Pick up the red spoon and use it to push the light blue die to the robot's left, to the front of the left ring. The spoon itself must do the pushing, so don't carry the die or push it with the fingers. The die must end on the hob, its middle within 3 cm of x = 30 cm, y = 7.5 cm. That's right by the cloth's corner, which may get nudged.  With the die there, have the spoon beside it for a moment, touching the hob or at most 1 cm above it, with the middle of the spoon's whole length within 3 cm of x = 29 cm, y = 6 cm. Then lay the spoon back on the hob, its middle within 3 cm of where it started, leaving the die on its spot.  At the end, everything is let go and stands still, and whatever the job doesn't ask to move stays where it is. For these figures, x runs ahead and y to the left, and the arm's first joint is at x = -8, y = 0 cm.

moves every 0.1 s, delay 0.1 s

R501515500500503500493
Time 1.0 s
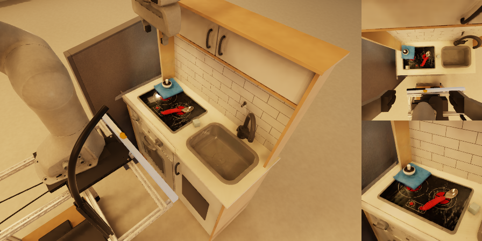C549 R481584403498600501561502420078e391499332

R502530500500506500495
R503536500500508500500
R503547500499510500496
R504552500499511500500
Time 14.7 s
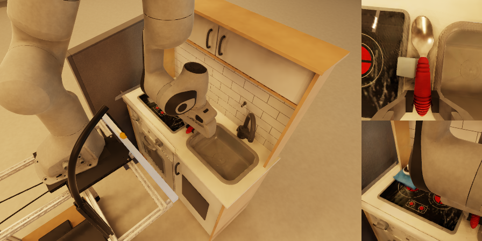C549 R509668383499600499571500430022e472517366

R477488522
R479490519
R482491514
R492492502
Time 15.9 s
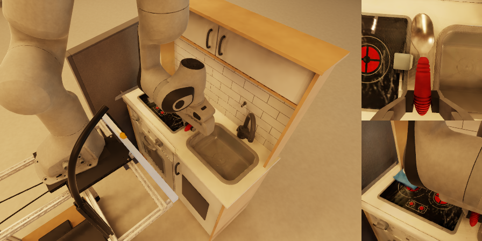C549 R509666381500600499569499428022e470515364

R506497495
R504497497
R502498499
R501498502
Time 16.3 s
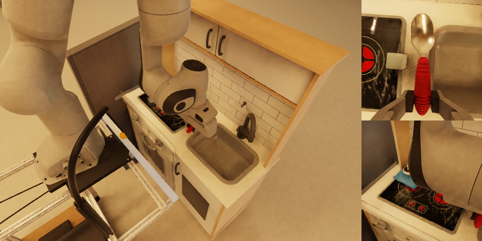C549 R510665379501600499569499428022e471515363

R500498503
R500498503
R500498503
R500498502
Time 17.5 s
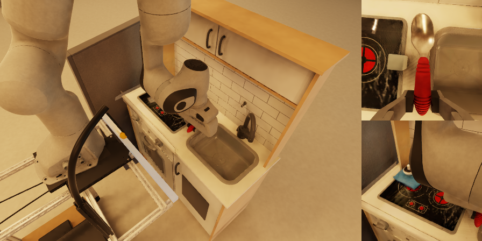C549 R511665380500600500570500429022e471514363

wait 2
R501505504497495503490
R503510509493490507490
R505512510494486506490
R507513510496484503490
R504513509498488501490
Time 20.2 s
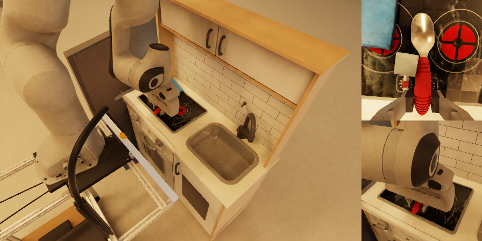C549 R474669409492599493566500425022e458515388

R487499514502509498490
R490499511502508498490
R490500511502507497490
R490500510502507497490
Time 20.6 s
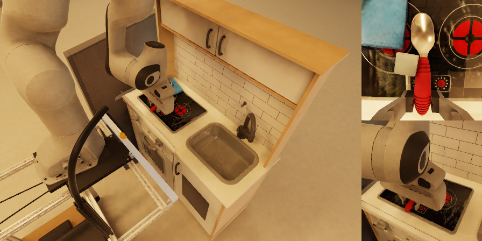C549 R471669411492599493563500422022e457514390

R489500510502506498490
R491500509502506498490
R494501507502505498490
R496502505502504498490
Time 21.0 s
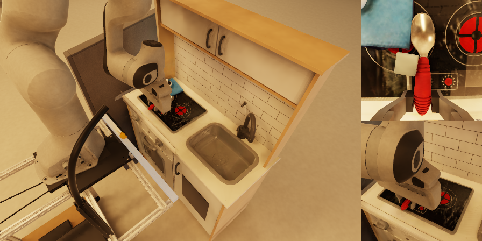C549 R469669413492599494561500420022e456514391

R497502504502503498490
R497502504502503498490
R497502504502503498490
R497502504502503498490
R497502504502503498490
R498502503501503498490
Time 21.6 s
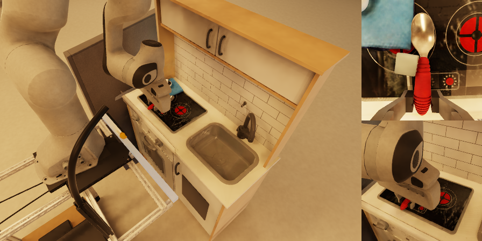C549 R469669414492600495559500419022e455515392

R499503501
R500503499
R502503498
R502503498
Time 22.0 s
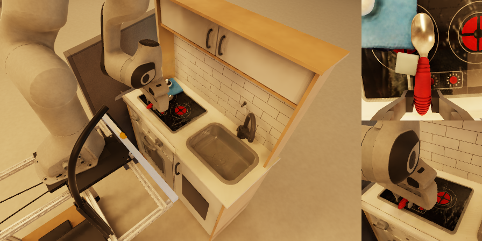C549 R468669414494600495558500418022e455515392

R502502498
hold
hold
R501500502
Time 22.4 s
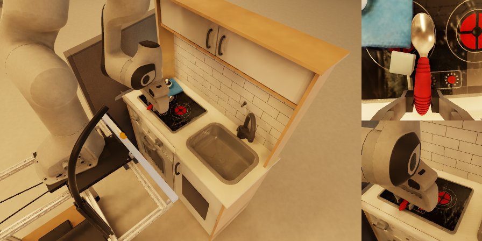C549 R468670413493600495558500418022e455515393

R501500502
R501500502
R507496498502502498490
R513492494503504496490
R522492487503510496490
R527492481501516498490
R529494479501521499490
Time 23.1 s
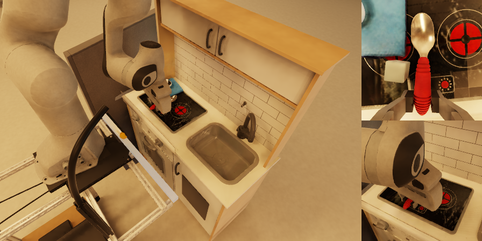C549 R473669412497600498552500415022e457515391

R532495480501524500490
R531497486501524500490
R527500492501523501490
R518503498501518501490
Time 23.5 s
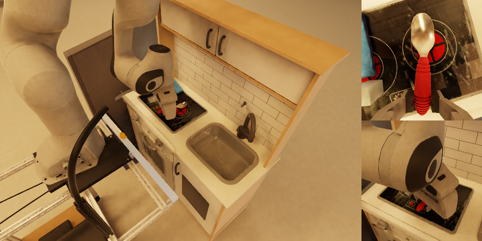C549 R483668406498600499532499405022e460515387

R510507502500514502490
R503507503500509503490
R500506503500505503490
R499504503500503503490
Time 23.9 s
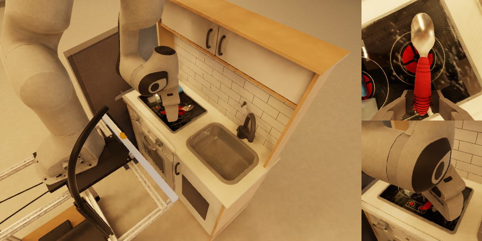C549 R486670406499600499522500403022e462516386

R499503502500503503490
R499501502500502502514
R499500501500502502514
R499493501500502502512
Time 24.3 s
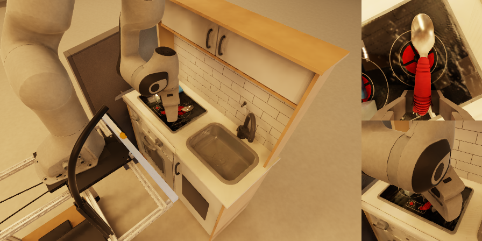C549 R486670406498600500521500402035e463517386

R499486500
R498468499
R497450498
R494433495499500501514
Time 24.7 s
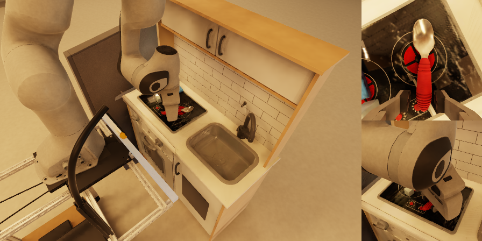C549 R487667407497600500520500402035e460513383

R489422490499500500514
R487436488499500500510
R487456487
R488475487
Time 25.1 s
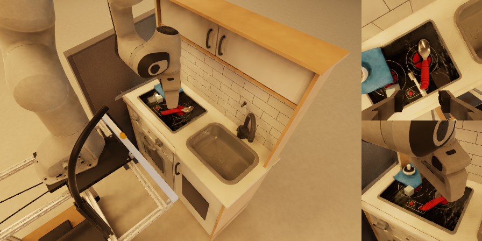C549 R486649407497600500518500402048e448502374

R490489488
R492495490
R493497492
R495496494
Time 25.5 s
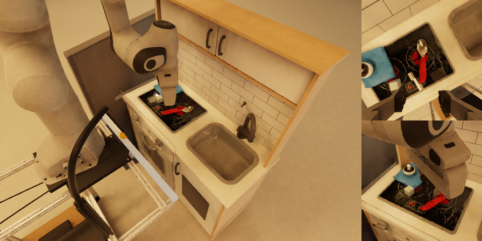C549 R484649405496600499519500402048e444500371

R497495496
R499496498
R500497499
hold
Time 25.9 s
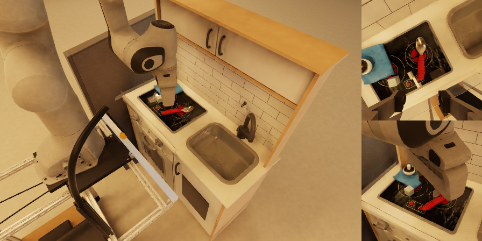C549 R484647404496600499520500402048e443499370

hold
hold
hold
hold
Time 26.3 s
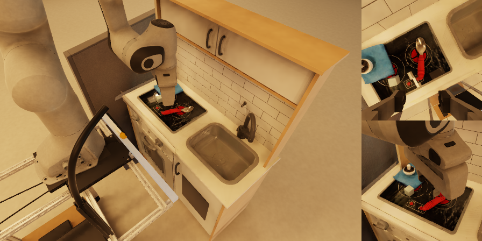C549 R484647404497600499520500402048e442499370

hold
hold
hold
hold
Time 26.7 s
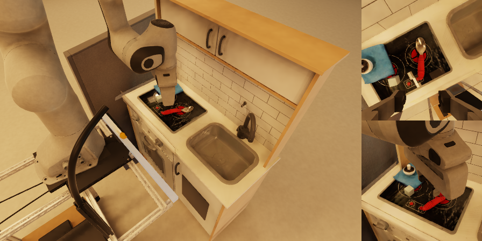C549 R484647404497600499520500402048e442499370

hold
hold
hold
hold
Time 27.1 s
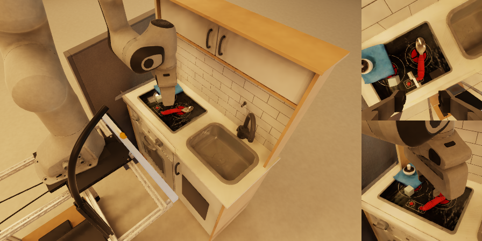C549 R484647404497600499520500402048e442499370

hold
hold
hold
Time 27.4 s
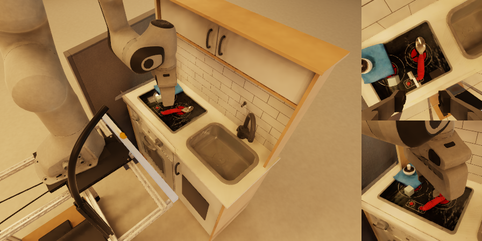C549 R484647404496600499520500402048e442499370

R502500501
R502500501
R502500501
R502500501
done
